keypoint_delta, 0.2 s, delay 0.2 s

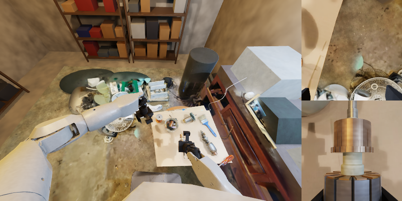R 240 831 191, 1 89 45, 100 1 -5, 46. L -38 744 345, 11 97 -22, -89 0 -45, 74. Base. Camera 907, 0 82 58, 100 0 0

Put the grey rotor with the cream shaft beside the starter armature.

R556503494538499497449498506 L500500500496500498504500502
